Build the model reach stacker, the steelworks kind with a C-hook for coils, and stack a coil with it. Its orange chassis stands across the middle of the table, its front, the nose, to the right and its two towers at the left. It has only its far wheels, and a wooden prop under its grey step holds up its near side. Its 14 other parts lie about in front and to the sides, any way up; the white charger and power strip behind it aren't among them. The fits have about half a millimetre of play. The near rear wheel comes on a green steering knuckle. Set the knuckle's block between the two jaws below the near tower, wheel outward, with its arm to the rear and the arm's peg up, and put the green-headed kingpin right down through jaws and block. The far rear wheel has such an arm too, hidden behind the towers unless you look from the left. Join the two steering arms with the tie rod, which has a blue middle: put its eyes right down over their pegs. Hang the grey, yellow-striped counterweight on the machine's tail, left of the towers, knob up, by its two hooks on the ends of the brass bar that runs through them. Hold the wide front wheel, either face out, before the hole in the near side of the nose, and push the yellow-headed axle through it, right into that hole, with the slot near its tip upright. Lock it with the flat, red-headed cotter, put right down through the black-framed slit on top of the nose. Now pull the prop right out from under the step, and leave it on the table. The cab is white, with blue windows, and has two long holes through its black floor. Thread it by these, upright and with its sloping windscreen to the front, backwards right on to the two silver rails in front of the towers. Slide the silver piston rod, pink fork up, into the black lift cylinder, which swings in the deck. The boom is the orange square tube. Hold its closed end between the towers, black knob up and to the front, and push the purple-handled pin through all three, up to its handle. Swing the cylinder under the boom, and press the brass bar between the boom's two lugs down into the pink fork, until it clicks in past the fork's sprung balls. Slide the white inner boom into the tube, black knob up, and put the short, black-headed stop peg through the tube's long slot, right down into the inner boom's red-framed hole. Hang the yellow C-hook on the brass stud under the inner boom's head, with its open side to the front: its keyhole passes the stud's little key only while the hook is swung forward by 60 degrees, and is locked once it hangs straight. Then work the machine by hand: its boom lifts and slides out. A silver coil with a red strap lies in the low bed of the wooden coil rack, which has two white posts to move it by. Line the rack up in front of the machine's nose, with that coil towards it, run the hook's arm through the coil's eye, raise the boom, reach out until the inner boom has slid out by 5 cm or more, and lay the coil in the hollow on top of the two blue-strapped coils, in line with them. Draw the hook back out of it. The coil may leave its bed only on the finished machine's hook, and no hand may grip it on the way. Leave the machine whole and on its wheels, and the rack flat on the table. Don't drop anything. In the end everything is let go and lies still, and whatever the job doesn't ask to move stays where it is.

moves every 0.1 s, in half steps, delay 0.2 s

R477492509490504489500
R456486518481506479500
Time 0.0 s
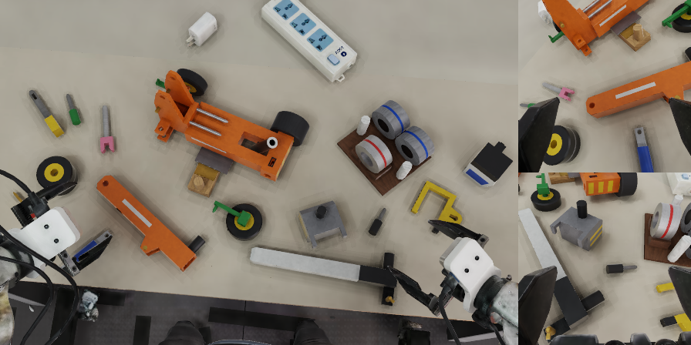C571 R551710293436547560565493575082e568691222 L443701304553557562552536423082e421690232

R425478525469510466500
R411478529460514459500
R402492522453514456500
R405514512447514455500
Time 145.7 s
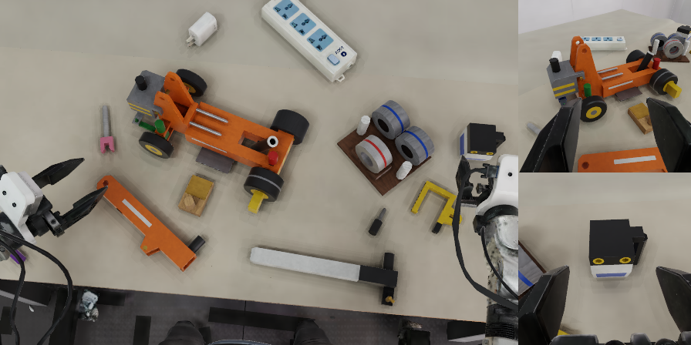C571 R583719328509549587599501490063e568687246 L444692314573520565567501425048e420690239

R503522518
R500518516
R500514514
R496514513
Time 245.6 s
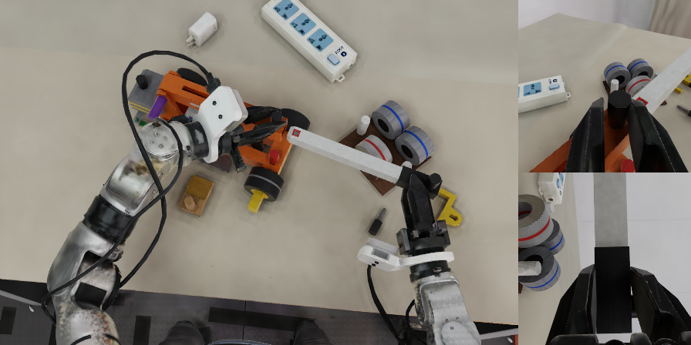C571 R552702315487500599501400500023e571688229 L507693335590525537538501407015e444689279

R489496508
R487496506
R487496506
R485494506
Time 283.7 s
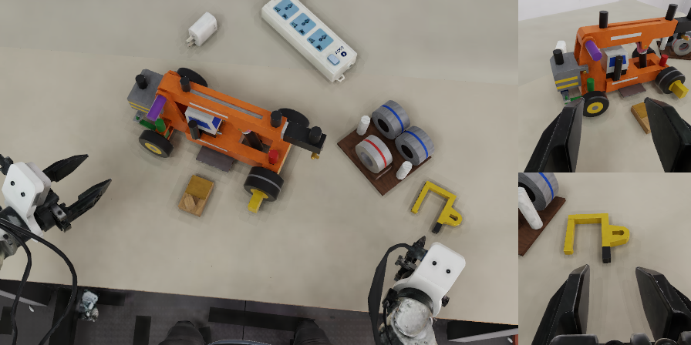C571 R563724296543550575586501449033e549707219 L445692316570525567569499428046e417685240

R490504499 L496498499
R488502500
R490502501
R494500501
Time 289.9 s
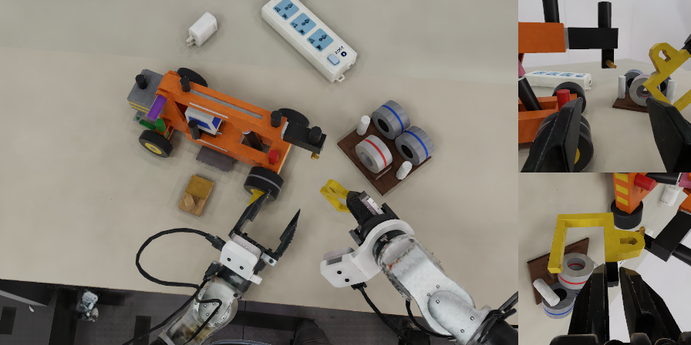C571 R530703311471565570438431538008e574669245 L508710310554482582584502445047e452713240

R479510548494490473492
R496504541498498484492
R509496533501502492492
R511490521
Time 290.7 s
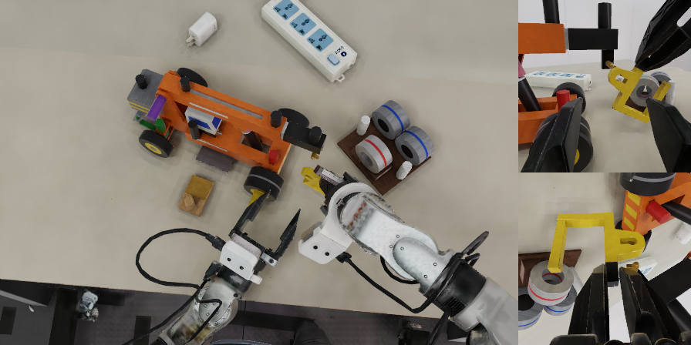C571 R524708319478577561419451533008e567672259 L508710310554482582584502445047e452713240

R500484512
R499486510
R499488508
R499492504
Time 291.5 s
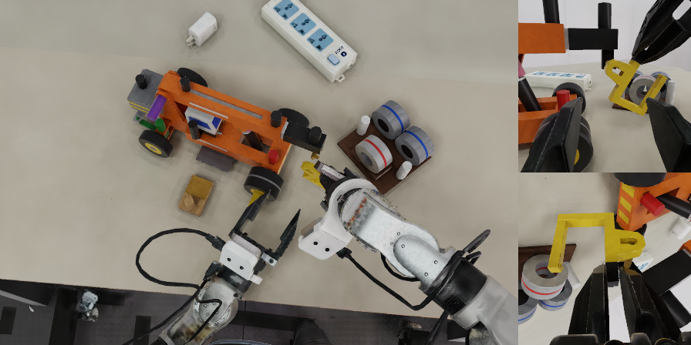C571 R524706320478575562419450532008e567671260 L508710310554482582584502445047e452713240

R503498504
R503498506500502500492
R505500507500502498492
R505500507
R507502509
R505504509
R503504510
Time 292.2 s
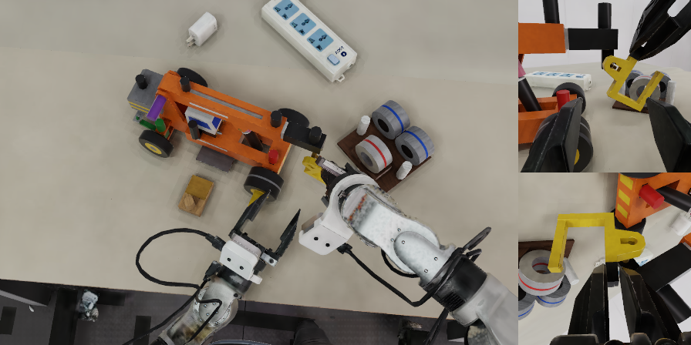C571 R524705322479575563420450532008e566671260 L508710310554482582584502445047e452713240

R505502509
R505504509
R505504509
R505502507
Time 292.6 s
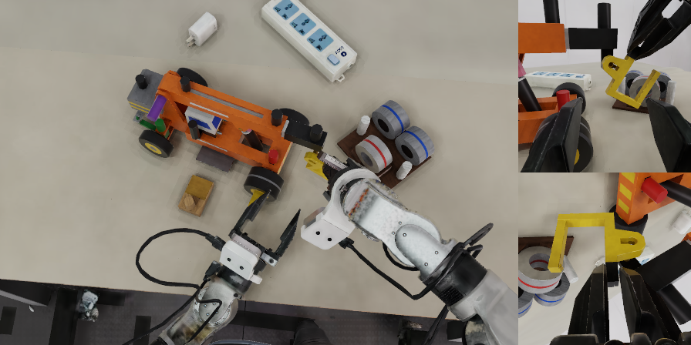C571 R525705324479575563419451532008e566671261 L508710310554482582584502445047e452713240

R505502503
hold
hold
hold
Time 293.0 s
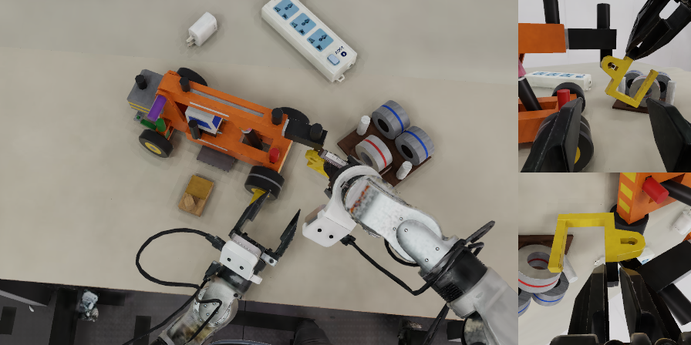C571 R525705325479575563419451531008e565671262 L508710310554482582584502445047e452713240

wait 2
R501502496502500500492
R497502490504496497492
R494502487504494497492
R495502491
R497502494
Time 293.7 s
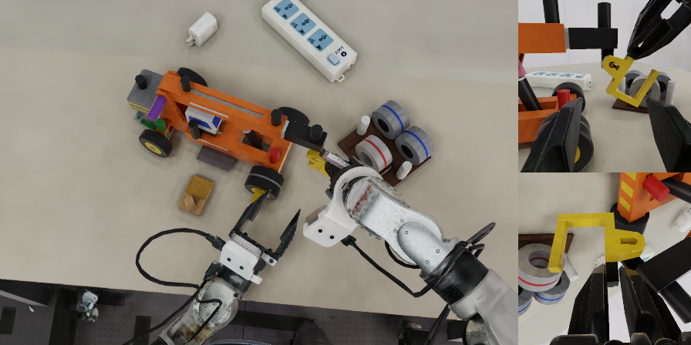C571 R525705324479574564419451531009e566671261 L508710310554482582584502445047e452713240

R497504496
R499504496
R499504496
hold
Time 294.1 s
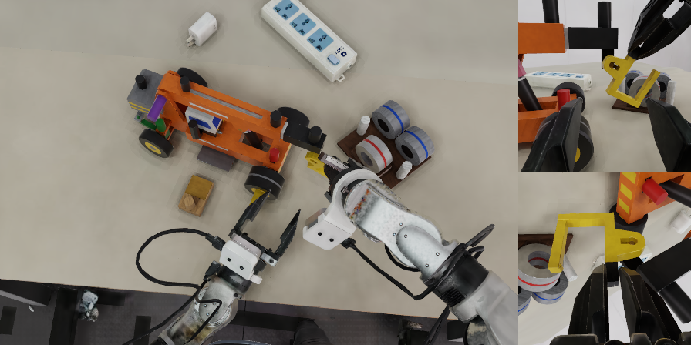C571 R525705324479574564418451530009e566671261 L508710310554482582584502445047e452713240

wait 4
R500500502498502500492
R503500506498504500492
R503500508498506500492
R503500508498506500492
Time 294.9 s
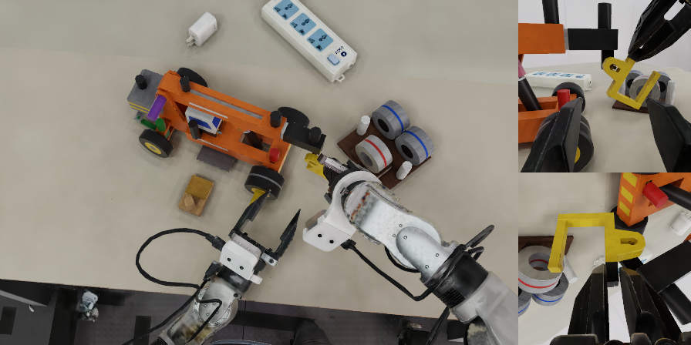C571 R525706323479574564418451530009e566671261 L508710310554482582584502445047e452713240

R503500506
hold
hold
hold
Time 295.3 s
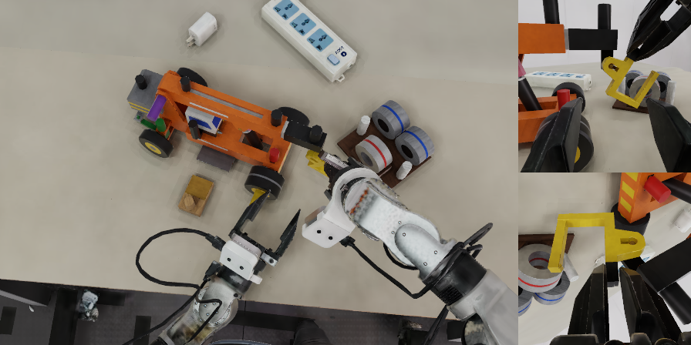C571 R525706324480574564419451532009e565671261 L508710310554482582584502445047e452713240

hold
hold
hold
R501500504
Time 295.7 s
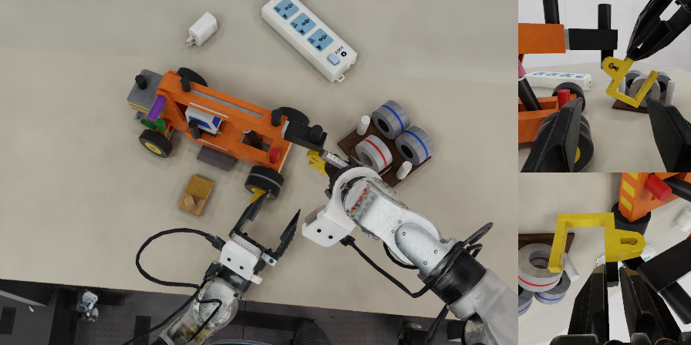C571 R526705325480574564419451532009e565671261 L508710310554482582584502445047e452713240

R503500510
R504500512498498500492
R504500514
R504500512
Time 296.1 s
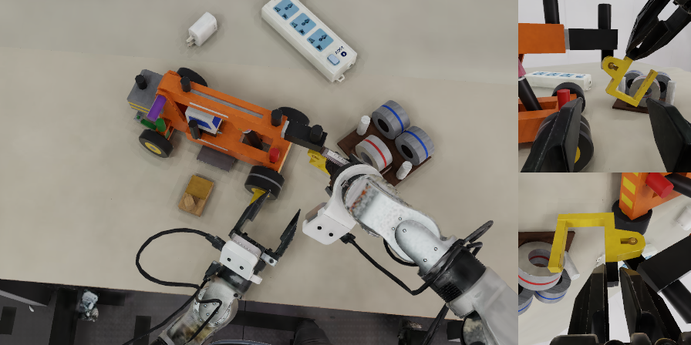C571 R526705326481575564419451533009e565671262 L508710310554482582584502445047e452713240

R504500512500496502492
R501500508
R501500504
hold
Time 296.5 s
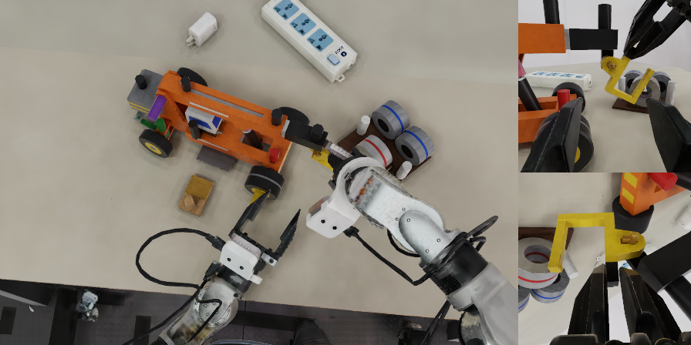C571 R527705328480575563419451532009e564670263 L508710310554482582584502445047e452713240

hold
hold
R503502504506498515492
R505506505512496529492
R503508504516496538492
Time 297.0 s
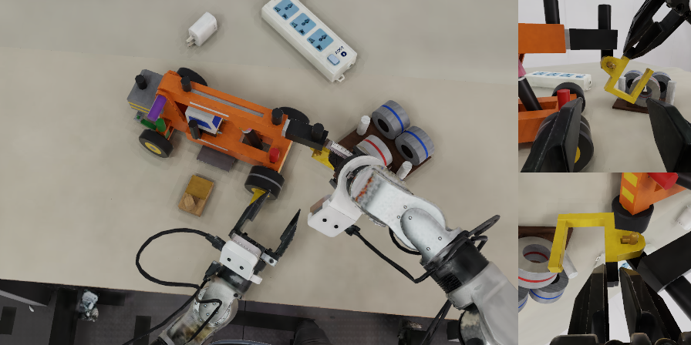C571 R527706328478574563419450531009e565671262 L508710310554482582584502445047e452713240

R502508502516498538492
R500508500516500538492
R500510498516500538492
R500508498518500540492
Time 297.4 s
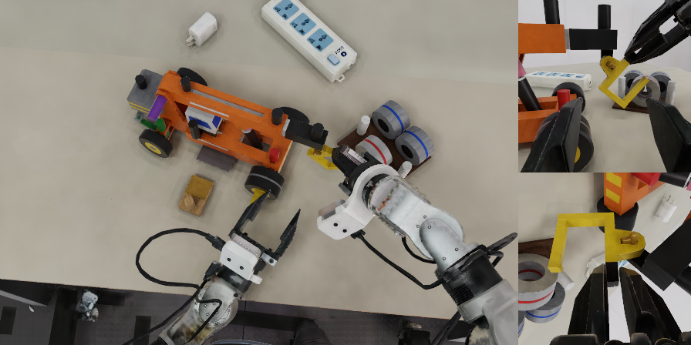C571 R528707328462563568432431526009e567674258 L508710310554482582584502445047e452713240

R498510498518498540492
R498508498516498538492
R496508499516498538492
R496508499516498538492
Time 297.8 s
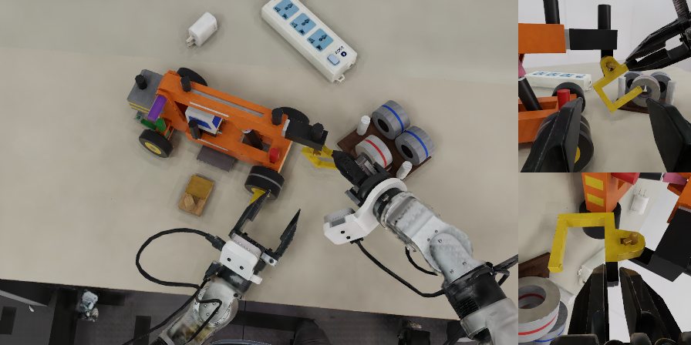C571 R528709328449545573452414519009e568679254 L508710310554482582584502445047e452713240

R496508501516498540492
R496508501516498540492
R500510500516500540492
R498508498516500540492
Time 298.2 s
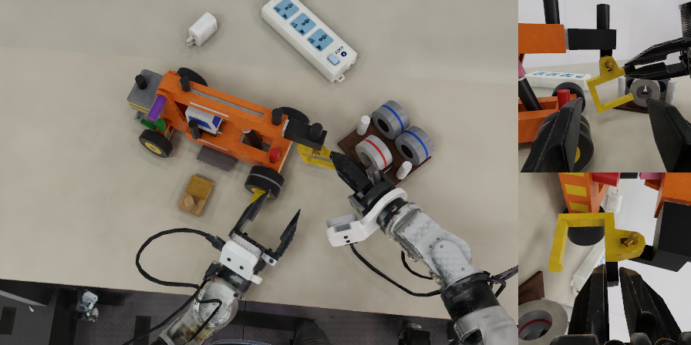C571 R527711328440524576474404510009e566684253 L508710310554482582584502445047e452713240

R500508498516500538492
R502506498510500525492
R504504497504500512492
R501502496
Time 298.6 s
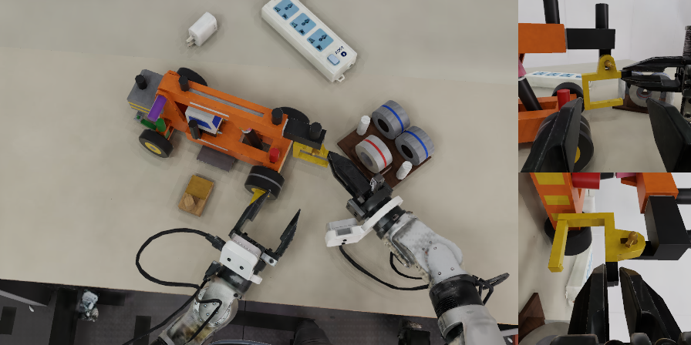C571 R526713329437503578497400501009e562689255 L508710310554482582584502445047e452713240

R497502496
R497502496
R497502496
R497502496
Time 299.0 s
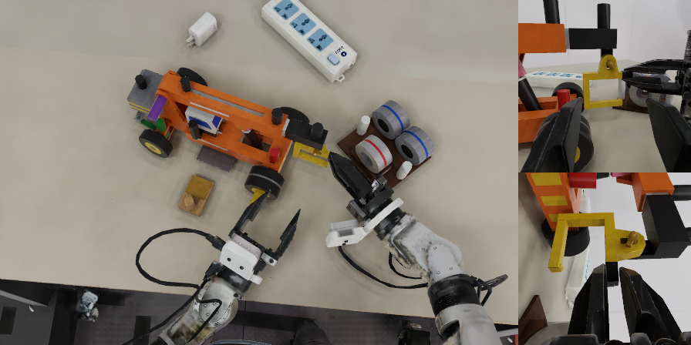C571 R527713328437500578500400500009e562690255 L508710310554482582584502445047e452713240

hold
hold
hold
hold
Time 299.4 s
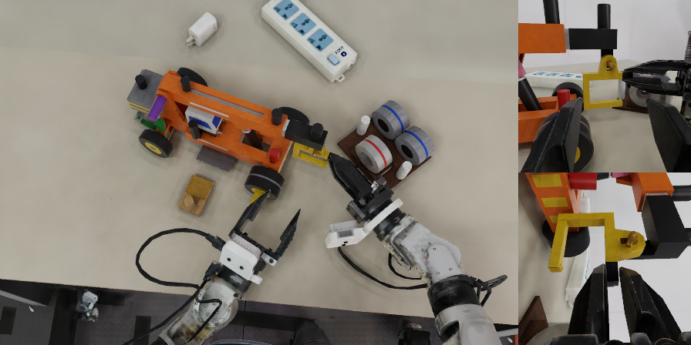C571 R526713328437500578500400500009e562690255 L508710310554482582584502445047e452713240

hold
R500500500500500500514 L472494500493502507500
R500500500500500500512 L443488500484504512500
R507500493500500500509 L411476501473506520500
R514500484 L395470503467506523500
R519498477498500502500 L385462502465506523500
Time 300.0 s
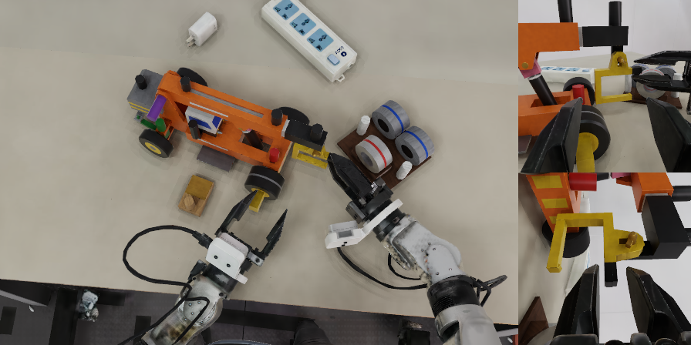C571 R526713328437500578500400500019e562690255 L501710310556490582583504444047e445711238

R521492479496502503500 L383466503463506523500
R531478479486510512500 L381464503467508523500
R539470478477514520500 L380462505468508519500
R541468490462522532500 L378454511481510511500e454426486
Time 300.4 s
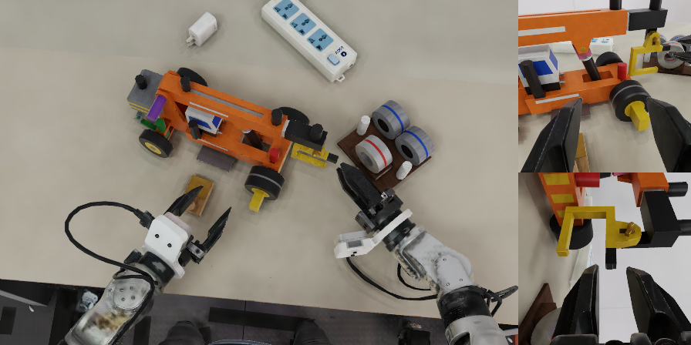C571 R530714324438502579501400503019e565689251 L481706310559518579579505439047e428699236

R543470504453526537500 L375448518492512503500e470444488
R540476508446530544500 L370444525505514493500
R544480508444530544500 L368440527512518488500
R543486506444528546500 L393446525516512488500
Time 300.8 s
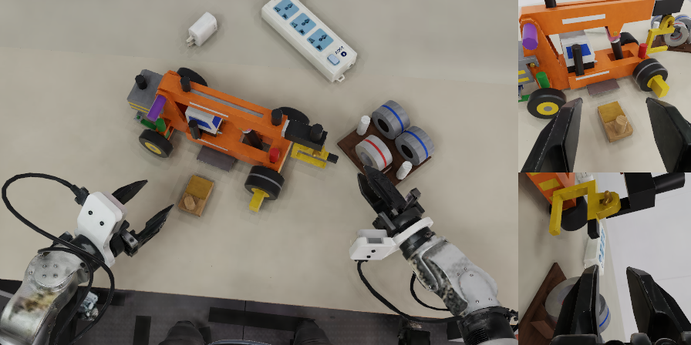C571 R538710322448512585518405525019e570685244 L462700311565531569573501431047e419687235

R545492506444526548500 L414458520515506492500
R549502501445524550500 L449472509510502497500
R550508497445522550500 L469480507506500501500
R552514497445518552500 L482484505
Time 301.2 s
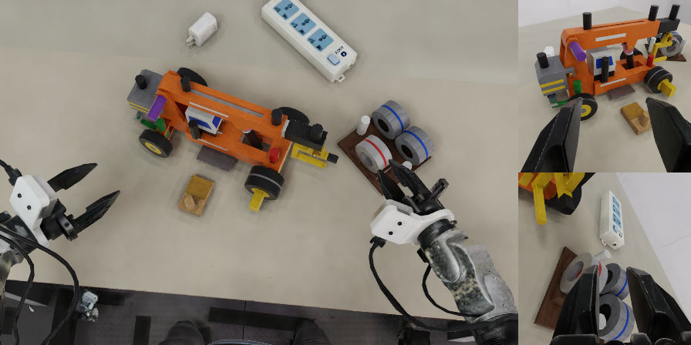C571 R546709322457530585547427549019e572681242 L447694314573521565566499425047e418685238

R554518494447516552500 L487484506505496503500
R554518494449516554506 L487484506505496503500
R553520492449516556506 L487484506505496503500
R544516496460514544500 L491490505
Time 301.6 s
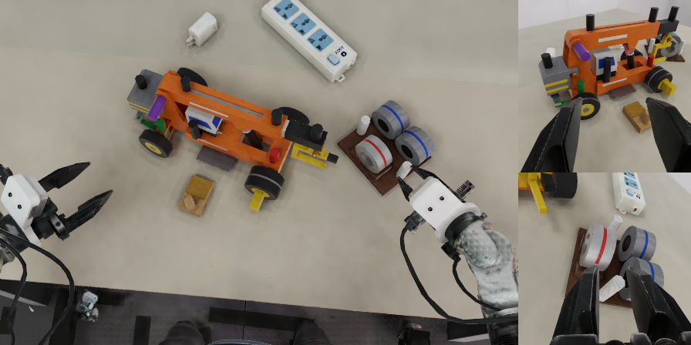C571 R554714320454545576569465563020e573680242 L446693314574520564566499425047e418685238

R536510497470510533500 L492496503
R520502497486506518500 L496498501
R514498500495504509500
R506494501
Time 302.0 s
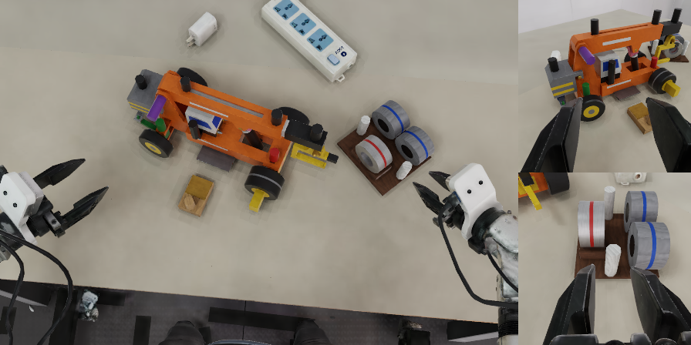C571 R560717319448550569579498562025e571680246 L444692314573520565566501425047e417685238

R506496501
R503494504
R503494504
R502494502
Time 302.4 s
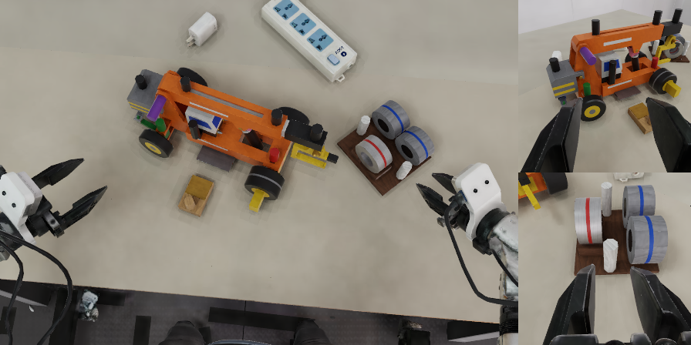C571 R560718319447550568579501561025e571681246 L444692314573520565567501425047e417684238

R500494502
hold
hold
hold
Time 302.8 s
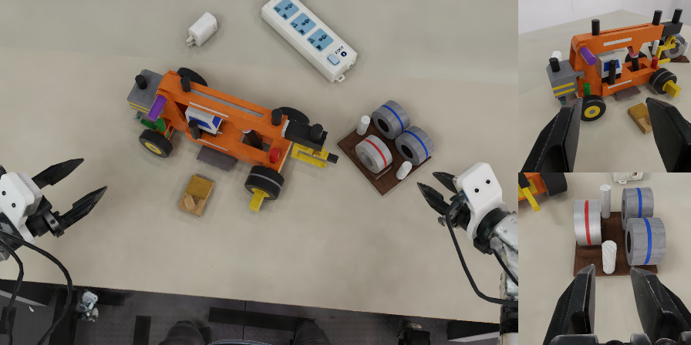C571 R560717319447550569579501561025e571681247 L444692314573520565567501425047e417684238

hold
R492512513
R483524525
R486530526
R486536518
R488530516
R488526514
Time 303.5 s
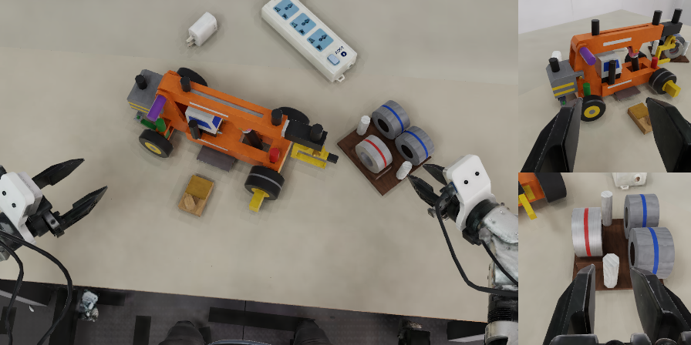C571 R557719323446548569579501561025e569683250 L444692314573520565567501425047e417684238

R491522509
R493520505
R493516507
R489514508
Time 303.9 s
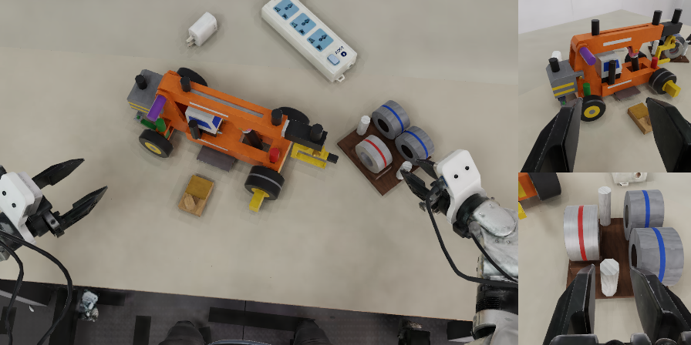C571 R556722326447548569580501561025e566685253 L444692314573520565567501425047e417684238

R487516510
R491514505
R494512501
R495508497
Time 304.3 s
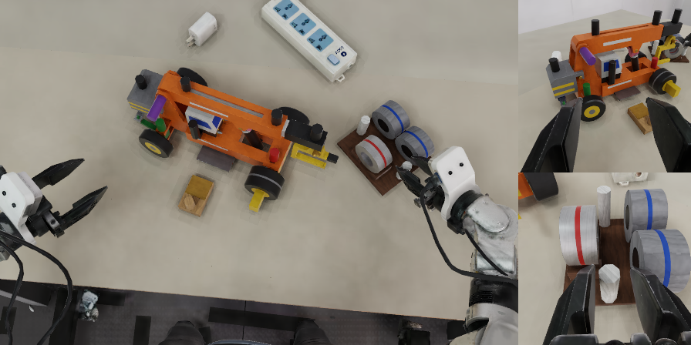C571 R555724328447548570580501560025e564686255 L444692314573520565567501425047e417684238

R493508497498498498474
R493508497498496498474
R497510496498498498487
R497510496498498498487
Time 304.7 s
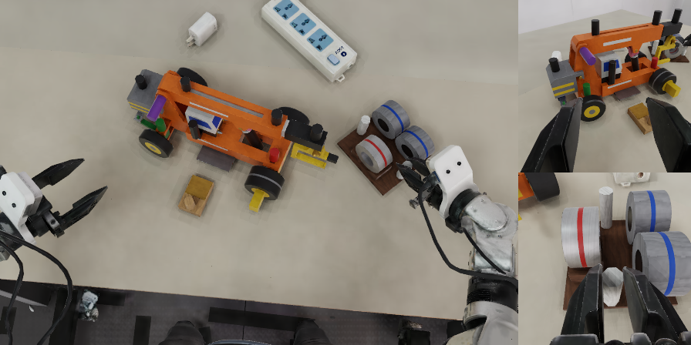C571 R554724328446548569579501561014e564686256 L444692314573520565567501425047e417684238

R498508498498500498487
R498508498
R498508498
R498508498
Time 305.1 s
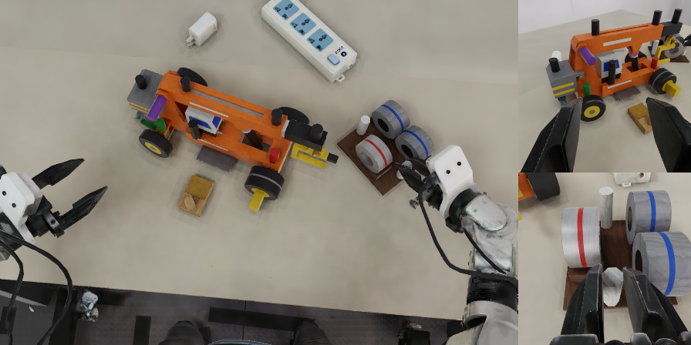C571 R554724328446548569579500561014e564686256 L444692314573520565567501425047e417684238

R498506498
R498506498
R498506498
R499506496
R499506496
R500506498
R500506498
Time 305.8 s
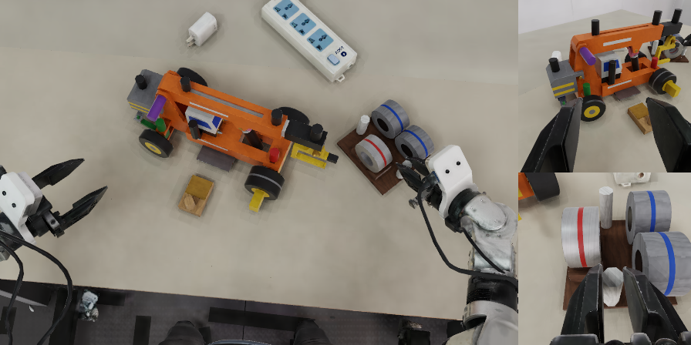C571 R554724328446548569579500561014e564686256 L444692314573520565567501425047e417684238

R499506496
R499506496
R499506496
R488504488498514500490
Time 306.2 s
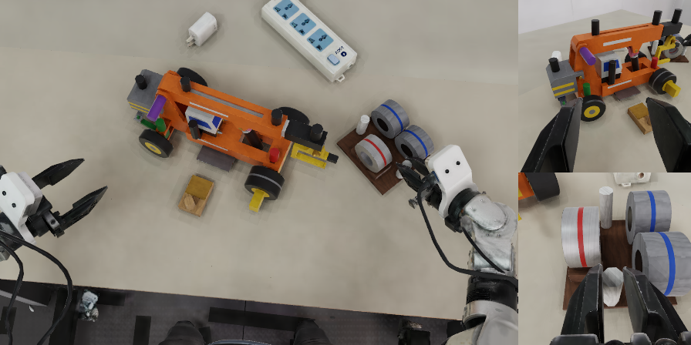C571 R554724328446548569579500561014e564686255 L444692314573520565567501425047e417684238

R475502479498530500490
R460500473499540504490
R449498471497538507490
R447500471497538507490
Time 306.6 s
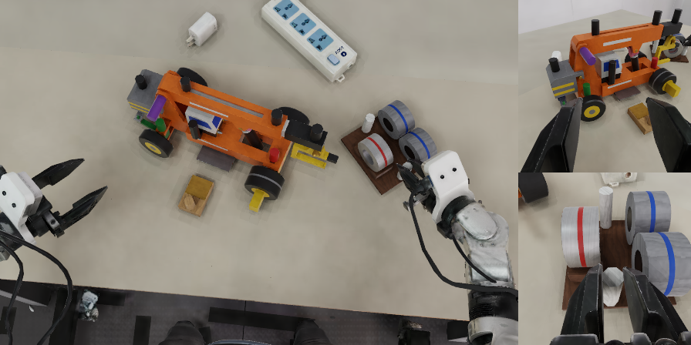C571 R554723327458548577587496550014e567686250 L444692314573520565567501425047e417684238

R451500471497538507490
R453498470499538506490
R456498472499540506490
R456500472497540507490
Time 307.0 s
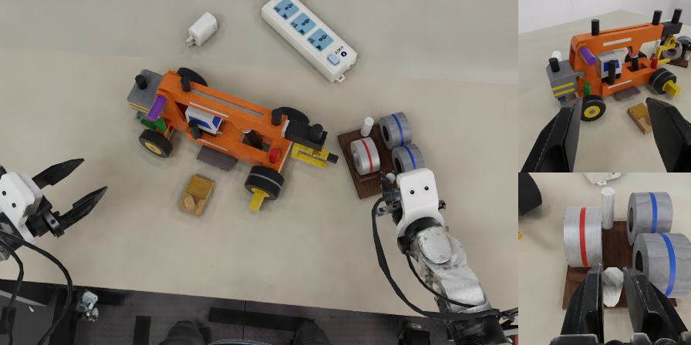C571 R547723323479547585597497526014e568689243 L444692314573520565567501425047e417684238

R458500474497540507490
R462500473497538505490
R464502475498540502490
R466500477498538502490
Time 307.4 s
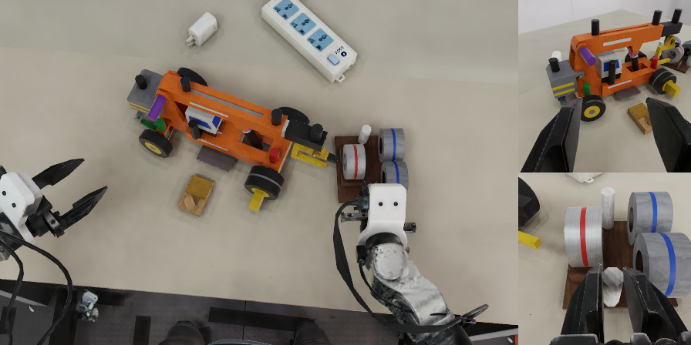C571 R540723319501548588600499499014e564695242 L444692314573520565567501425047e417684238

R471500480498532502490
R477500483498526500490
R486500490500514500490
R489500493500510500490
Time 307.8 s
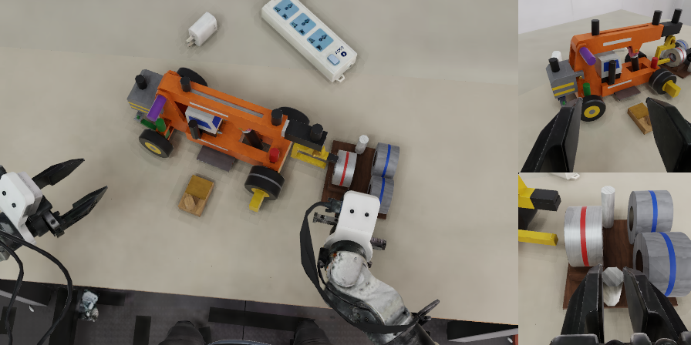C571 R534724315520549585597500477014e556702244 L444692314573520565567501425047e417684238

R487500494500512502490
R483500492500514502490
R481500493500514502490
R479500493500514502490
